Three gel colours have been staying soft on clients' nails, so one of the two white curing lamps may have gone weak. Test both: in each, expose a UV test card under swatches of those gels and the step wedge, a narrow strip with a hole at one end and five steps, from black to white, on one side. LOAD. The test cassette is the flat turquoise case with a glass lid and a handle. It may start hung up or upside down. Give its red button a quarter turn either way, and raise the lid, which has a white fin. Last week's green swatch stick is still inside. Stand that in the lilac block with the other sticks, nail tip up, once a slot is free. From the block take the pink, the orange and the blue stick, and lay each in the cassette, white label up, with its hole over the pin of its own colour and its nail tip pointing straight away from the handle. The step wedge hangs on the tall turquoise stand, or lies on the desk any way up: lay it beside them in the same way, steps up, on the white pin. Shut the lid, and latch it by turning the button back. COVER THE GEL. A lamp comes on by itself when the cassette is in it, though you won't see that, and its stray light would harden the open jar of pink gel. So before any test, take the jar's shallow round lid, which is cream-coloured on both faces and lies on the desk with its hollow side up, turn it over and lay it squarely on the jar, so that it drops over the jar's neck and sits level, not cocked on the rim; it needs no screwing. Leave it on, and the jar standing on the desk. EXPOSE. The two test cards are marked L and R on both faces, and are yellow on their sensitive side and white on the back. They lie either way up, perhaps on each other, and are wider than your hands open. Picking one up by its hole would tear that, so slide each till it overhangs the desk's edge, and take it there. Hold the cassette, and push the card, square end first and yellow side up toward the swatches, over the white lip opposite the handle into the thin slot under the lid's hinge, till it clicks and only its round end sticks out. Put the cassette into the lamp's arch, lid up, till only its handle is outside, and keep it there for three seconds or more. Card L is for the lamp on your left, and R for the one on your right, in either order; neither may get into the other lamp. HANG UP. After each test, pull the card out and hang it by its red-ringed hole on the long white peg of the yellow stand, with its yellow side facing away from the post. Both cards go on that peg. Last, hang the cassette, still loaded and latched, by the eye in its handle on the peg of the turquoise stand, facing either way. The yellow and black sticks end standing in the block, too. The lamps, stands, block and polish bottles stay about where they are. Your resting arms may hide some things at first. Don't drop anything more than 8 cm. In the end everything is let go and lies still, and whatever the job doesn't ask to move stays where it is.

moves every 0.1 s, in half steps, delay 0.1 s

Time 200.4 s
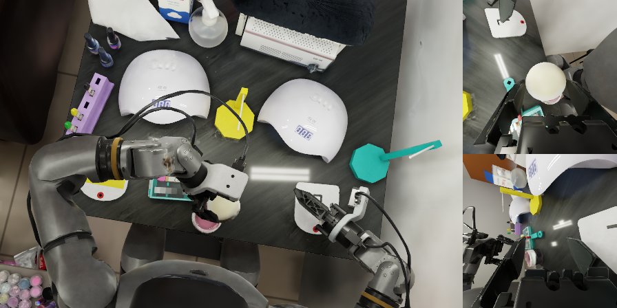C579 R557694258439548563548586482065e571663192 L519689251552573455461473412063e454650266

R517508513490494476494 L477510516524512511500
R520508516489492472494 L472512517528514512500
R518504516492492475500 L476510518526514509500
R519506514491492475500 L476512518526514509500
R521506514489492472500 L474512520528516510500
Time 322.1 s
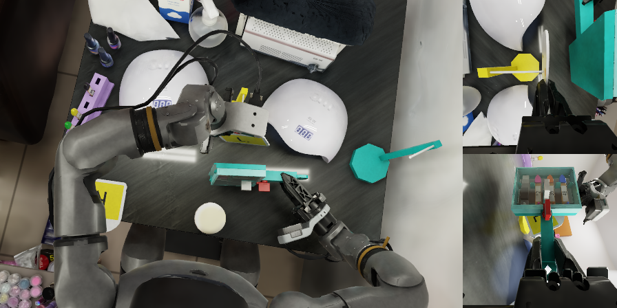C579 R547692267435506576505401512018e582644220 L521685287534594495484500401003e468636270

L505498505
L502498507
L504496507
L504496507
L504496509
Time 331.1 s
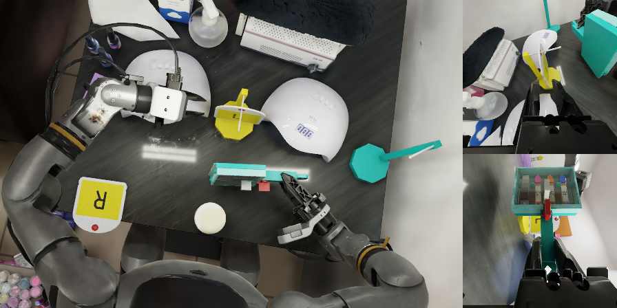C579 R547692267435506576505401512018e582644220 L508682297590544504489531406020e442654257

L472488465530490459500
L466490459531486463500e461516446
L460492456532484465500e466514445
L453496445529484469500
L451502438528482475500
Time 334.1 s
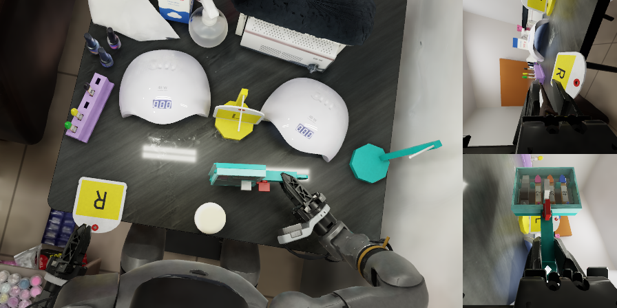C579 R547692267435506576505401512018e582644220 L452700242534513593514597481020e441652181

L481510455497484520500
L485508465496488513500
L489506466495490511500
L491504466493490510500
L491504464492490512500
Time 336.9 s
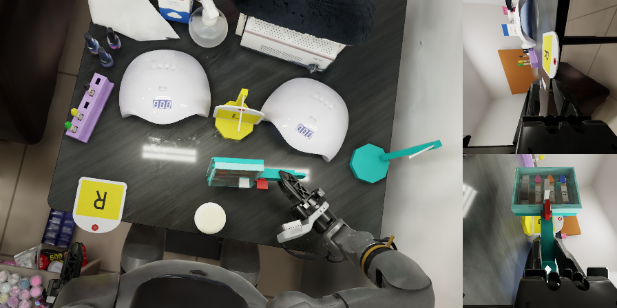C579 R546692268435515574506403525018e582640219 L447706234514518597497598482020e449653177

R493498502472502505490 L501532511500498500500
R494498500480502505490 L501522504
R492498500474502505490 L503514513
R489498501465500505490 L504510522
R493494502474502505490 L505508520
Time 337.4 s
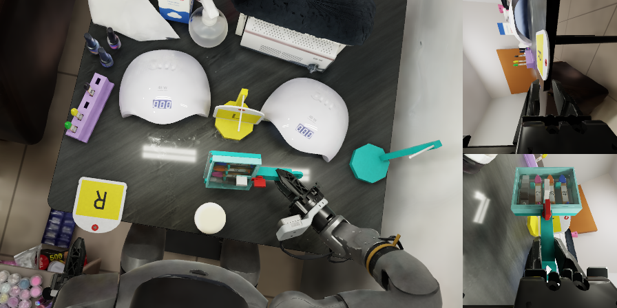C579 R545692268435528571508410542018e583637219 L447711236513519597496598481020e449658179

R490494497471500506490 L505504520
R491494495463500506490 L504504522
R491488495459500507490 L504502524
R490490491456500508490 L504502524
R491490487454498508490 L504502524
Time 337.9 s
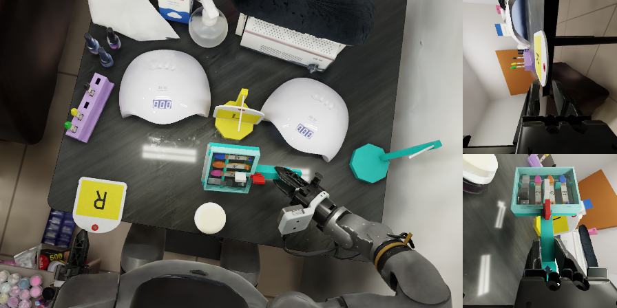C579 R544690268435544562510424564018e583631219 L448713240514520597496598481020e449660181

R492488485454498510490 L503502526
R495488482456496510490 L501500519504498499491
R496490478456494508490 L499498512504498499491
R499494475457494507490 L498498508502498499495
R501498473457494505490 L496498505
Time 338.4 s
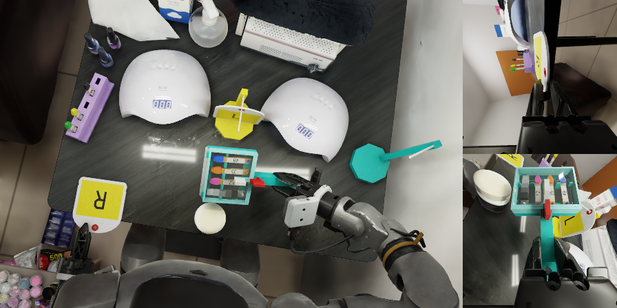C579 R543689264431560542509451586018e582628218 L449713242515519597495598481012e449661181

R502504469458492503490 L496496505
R504508470458492501490 L498496506
R502506480470494502490 L498498506
R501508482475494501490 L499492504
R502510478473492499490 L499488502
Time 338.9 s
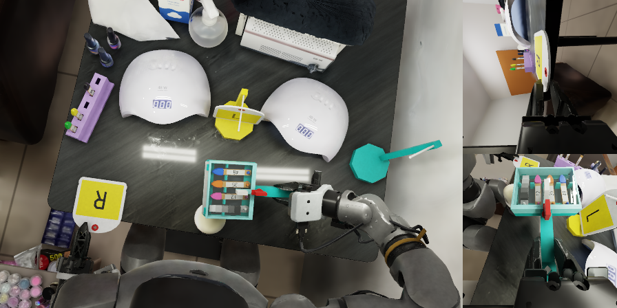C579 R544691258429568519505478597018e582627219 L449713243514519597496598482012e449661181

R500508484480494498490 L499490502
R500500494489498501490 L499488502
L498486499
R498496501 L500484500
R498496501 L499484502
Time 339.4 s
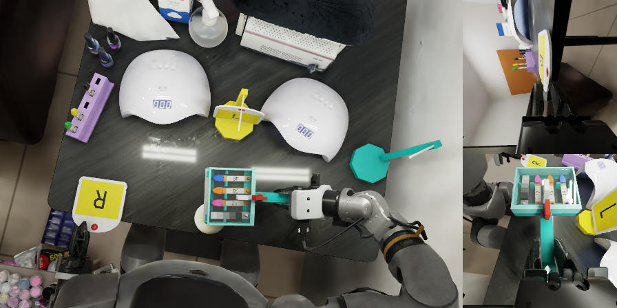C579 R544692255430570511503488599018e582627220 L449711243514518597496598482012e449660181

R498496501 L499488502500500500488
R498496501 L498494499500500500488
R498496501
hold
hold
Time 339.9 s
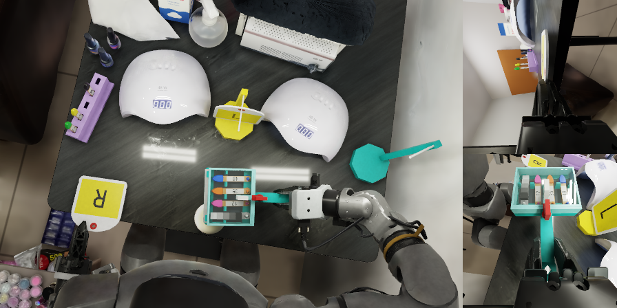C579 R544692255429570510503489599018e582627221 L449709244514518597496598482003e449659180

L499488498
L499478498
L499468502
L501466504
L511470511504514499498
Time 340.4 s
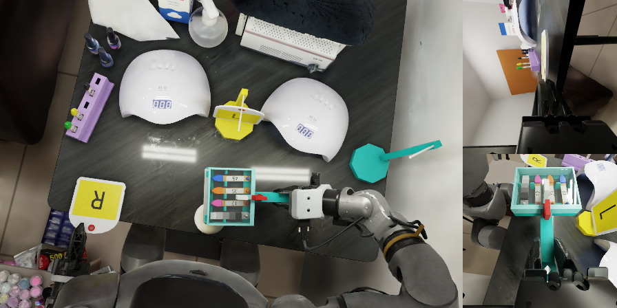C579 R544692255429570510502488599018e582627221 L449706243514519597496598481003e448656179

L518474517509528498498
L515486513507524498498
L517486513507526498498
L521486512507532498498
L518486511506528500498
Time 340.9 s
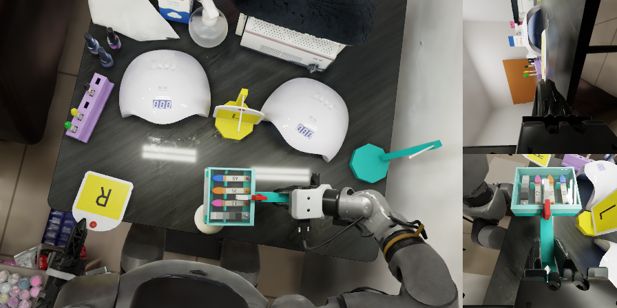C579 R544692255429570510502488599018e582627221 L451701246530515594495599486003e443654181

L518486509505528497498
L521484514507532498498
L517486513506528500498
L518488511506528500498
L521484512507532498498
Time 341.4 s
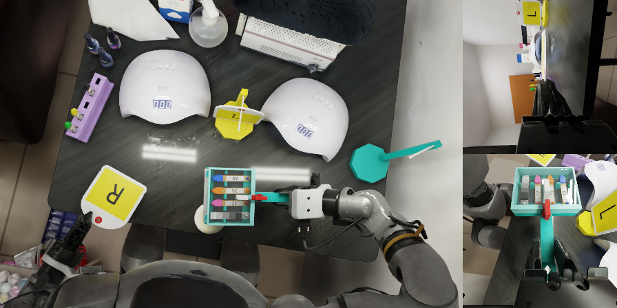C579 R544692255429570510502488599018e582627221 L455698249550510586495599491003e436653187

L518486511506528500498
L518486509506528500498
L520486512506532500498
L518488511506530500498
L518488509504528499498
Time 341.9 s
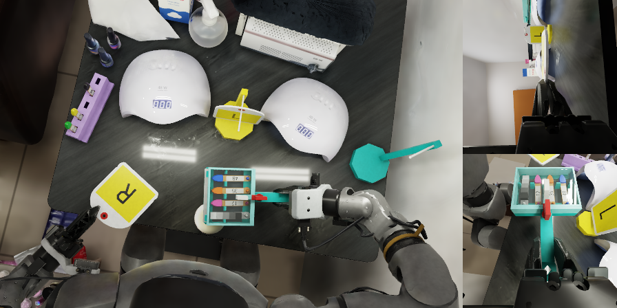C579 R544692255429570510502488599018e582627221 L460694252569506572494600497003e431654194

L522486510507532498498
L520488510504528499498
L520490510504530499498e481498545
L524488511506532500498
L520490510506528500498
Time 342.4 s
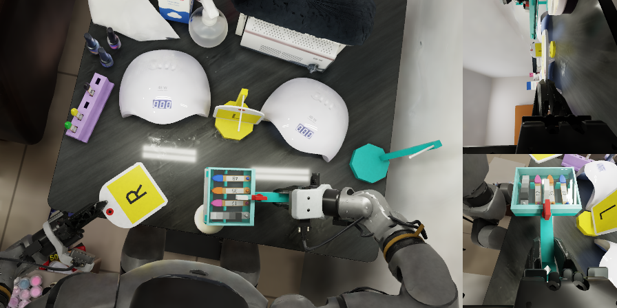C579 R544692255429570510502488599018e582627221 L464691254583503555495600502003e427654202

L521492508504528499498
L522492510504532499498
L520492510504530501498
L521494508504528501498
L523492508504528501498
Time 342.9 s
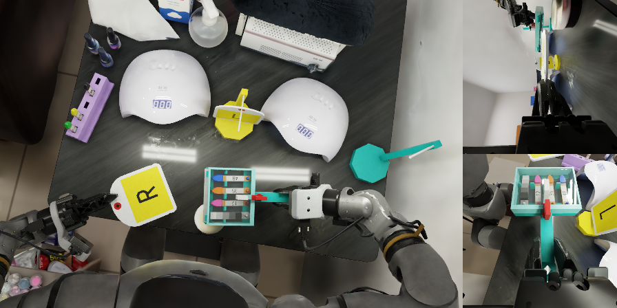C579 R544692255429570510502488599018e582627221 L469689257593500536497600507003e424655212

L522492510506530502498
L519494507503526503498
L517494507503524503498
L517494507503522503498
L514494508505520504498
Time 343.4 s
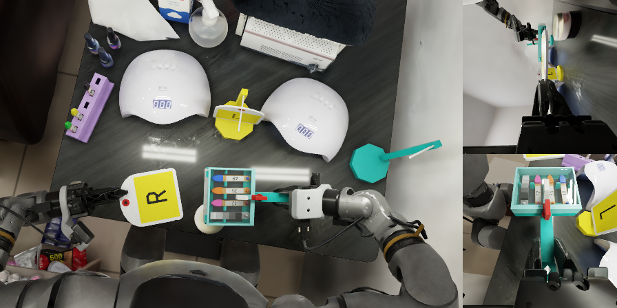C579 R544692255429570510502488599018e582627221 L474687258599500516499600510003e424657220

L510496507503516503498
L509496507504514501498
L509494507506512502498
L508494508505512504498
L508494508505512504498e501490527
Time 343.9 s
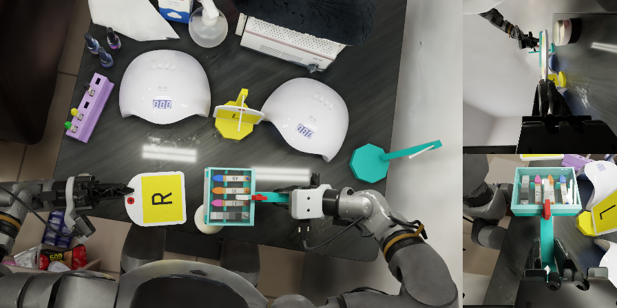C579 R544691255429570510502488599018e582627221 L477687259600500505500599511003e425658225

L508494508506512502498e501490527
L508494508504508501498
L509492511505504497498
L507494510
L509498511
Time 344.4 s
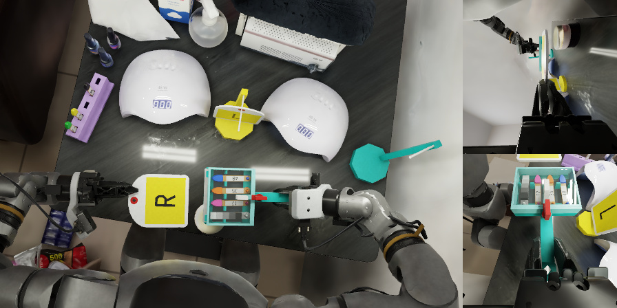C579 R544691255429570510502488599018e582627221 L479687259600501498499599512003e425657229

L509498511
L509498511
L509498511
L511496511e501496511
L509496511e501494513
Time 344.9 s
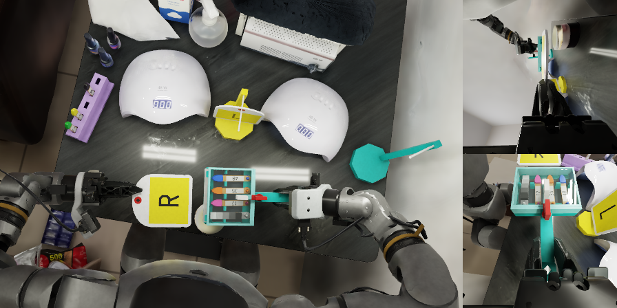C579 R544691255429570510502488599018e582627221 L480688259600501498499599511003e426658229

L506494510
L504492509
L501490511
L501490511
L501492511
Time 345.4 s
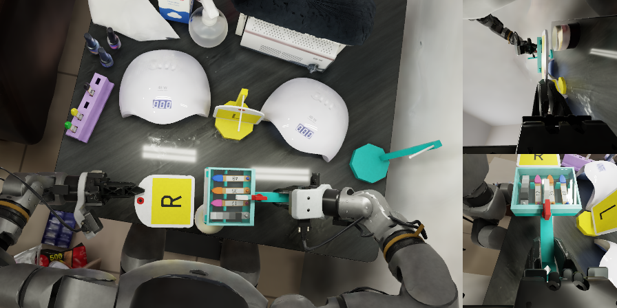C579 R544691255429570510502488599018e582627221 L481688259600501498499599511003e426658230

L502494509
L500496506
L501498504
hold
hold
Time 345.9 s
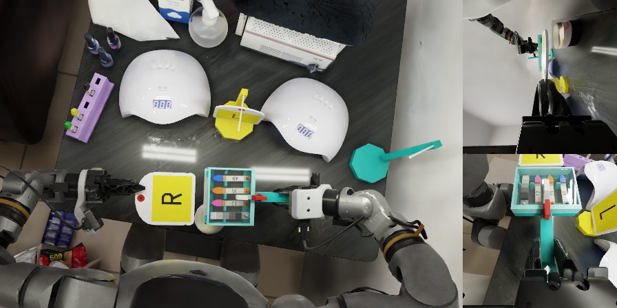C579 R544691255429570510502488599018e582627221 L482687260600501498500599513003e426658230

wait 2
L503498505
L508498508
L512498510
L513500506
L514502502
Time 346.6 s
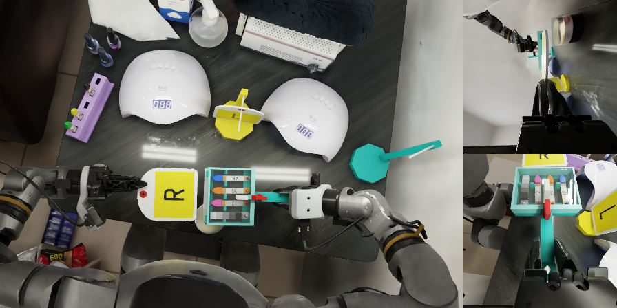C579 R544691255429570510502488599018e582627221 L483687262600501498499599515003e427658231

L511502499
L507500498
L503500497
L503498497
L503500497
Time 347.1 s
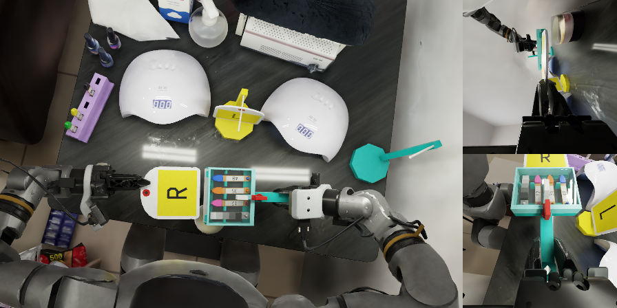C579 R544691255429570510502488599018e582627221 L484687262600501499499599515003e427659232

L503500497
L503500497
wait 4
L502502499
L505504497
L507506496
L507506496
L509506498
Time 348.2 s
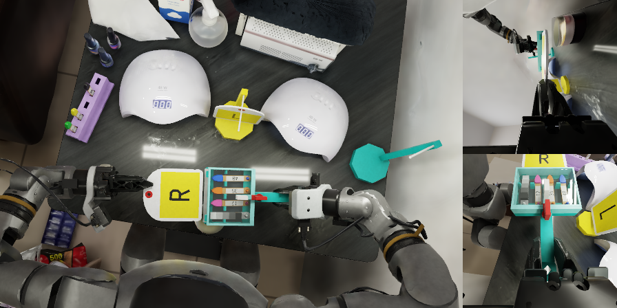C579 R544691255429570510502488599018e582627221 L485688262600501498500599514003e427660231

L508504500
L510504501
L510502501
L512500501
L514500502
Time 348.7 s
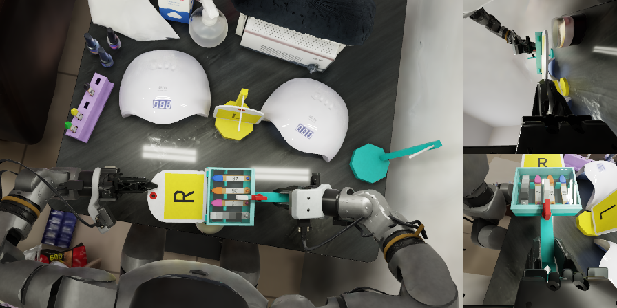C579 R544691255429570510502488599018e582627221 L487689261600501498500599513003e428661231

L516500502
L516498502
L510498501
L506498502
L504498501
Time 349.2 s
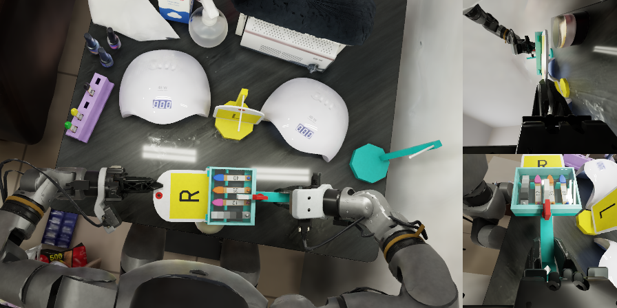C579 R544692255430570510503488599018e582627220 L490689261600501498499599513003e429662231

hold
hold
hold
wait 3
R494500500 L504498501
R488500499 L508498500
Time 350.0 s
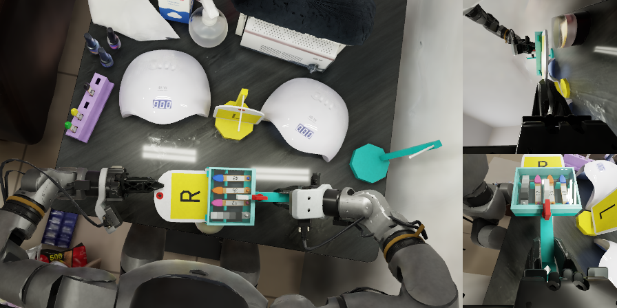C579 R544692255429570510503488599018e582627221 L490689261600501498499599513003e429662231

R484500500 L512498501
R485502502 L510500501
R485502502 L510498503
R483500501 L510498501
R483500501 L512496501499502498498
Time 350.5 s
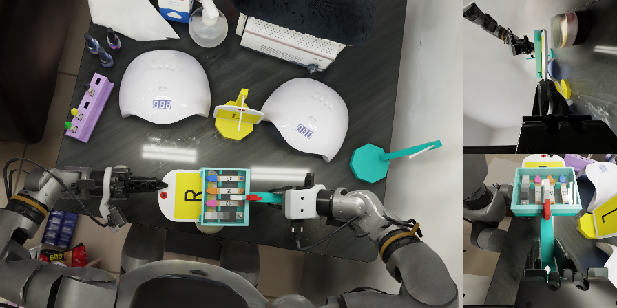C579 R541692255429570510503489599018e582627221 L492689261600502498498599514003e429663232

R483500501 L513496499
R484500500 L513498499
R484500500 L513498499
R489500501 L508496500
R489500501 L506496500
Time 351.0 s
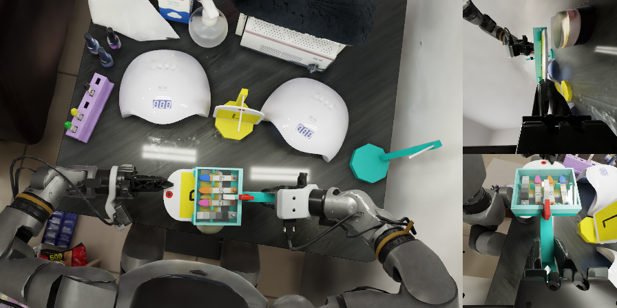C579 R537692255429570510503488599018e581627222 L495689262600502497499599514003e430664232

R490500499 L508496500
R490500499 L509494498
R494502498 L509494498
L510496501
L508496500
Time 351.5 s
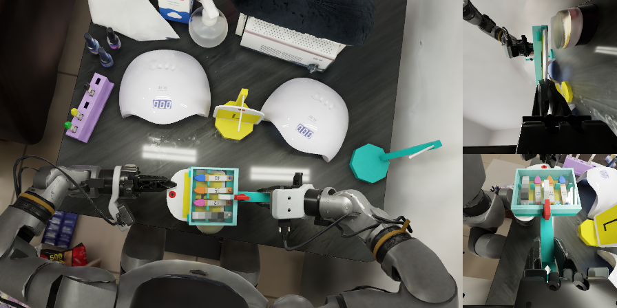C579 R535692255429570510503488599018e581626222 L496689262600502497498599514003e431665233

R498502499 L506494500
R496502499 L504494499
R494500498 L506494500
R494500500 L506494500
R494500500 L506494500
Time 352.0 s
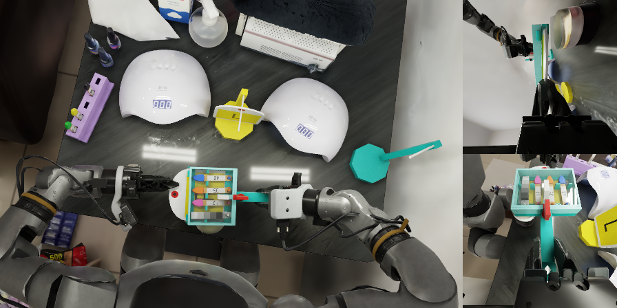C579 R535692255429570510503488599018e581627222 L497690262600503497498599514003e431665233

R492500500 L506492500497502495498
R489498501 L509492498498502493498
R490500499 L507492498497500495498
R490500497 L507492498
R492500498 L507492498
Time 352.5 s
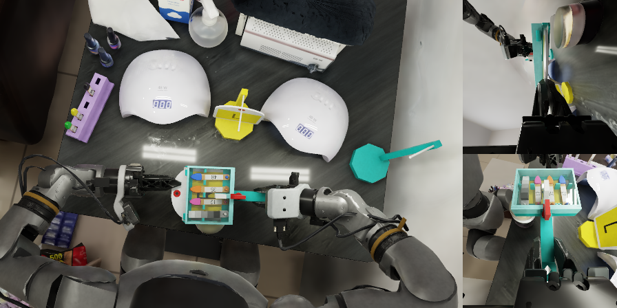C579 R533692256430570511503488599018e581626223 L498690262600503497498599514003e432666233

R492500500 L507492498
R490500499 L507492498500500494498
R490498499 L507490498500502494498
R492498500 L507490498500502494498
R492498500 L507490498500502494498
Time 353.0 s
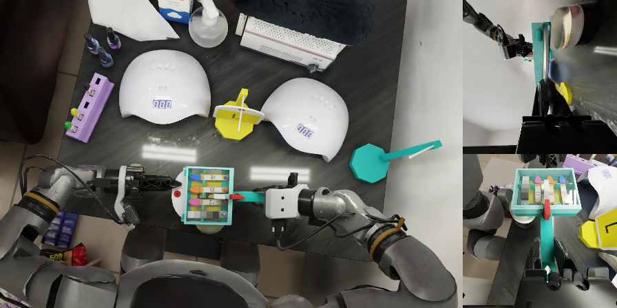C579 R533692256430571511503488599018e581626223 L498690262600504498497599513003e432666233

R492498500 L507488498500502494498
R492498500 L507488496500502494498
R492498500 L507488496500502494498
R494498500 L507488498500502492498
R494498500 L507488498500502492498
R494498500 L507488496500502494498
R494498498 L507488496500502494498
R492498500 L507488496500502494498
R492498500 L507488496500502494498
R492498500 L507488496500502494498
R494498500 L507488496500502494518
R494498498 L507488496500502494518
R492496498 L492490498500502494512
R490494497 L478494498
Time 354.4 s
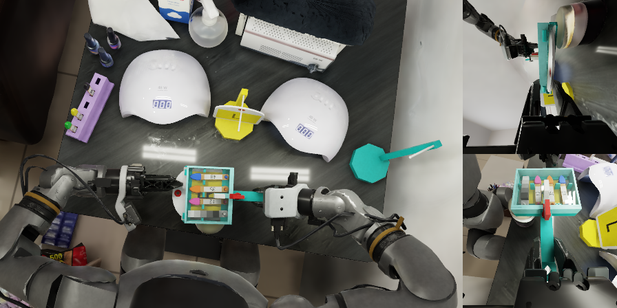C579 R533693256431572511504489599018e581627223 L499689262600502497498599514019e432666233

R490494497 L473498501
R497498497 L468506502
L462510502
R508504502 L462512504500498506500
R520506502498514499490 L472514503500498506500
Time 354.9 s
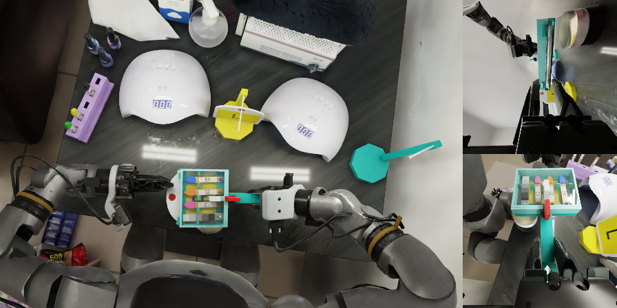C579 R531691255428569509501488599018e581627223 L495687262600497496503599513019e430664233

R530506496495524505490 L482512503500498506500
R527504491494526507490 L487512501500498508500
R527502491495528509490 L489512501498498508500
R528502489495532511490 L491512504500498506500
R522502488495526511490 L491510504500498506500
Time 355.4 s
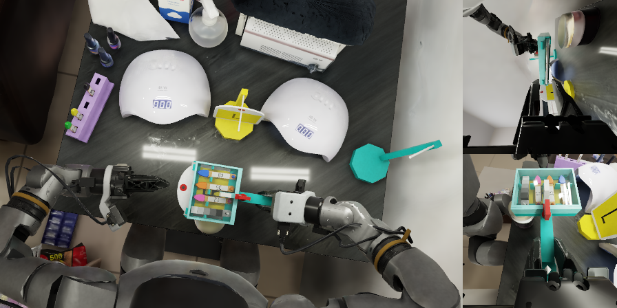C579 R536692254428567519518491598018e582626219 L492687262600498496503599513019e430663233

R524506488495528509490 L493510502
R527508487495532509490 L496506501
R524508488496528507490 L498504499
R522508488496528507490
R525512486496532507490
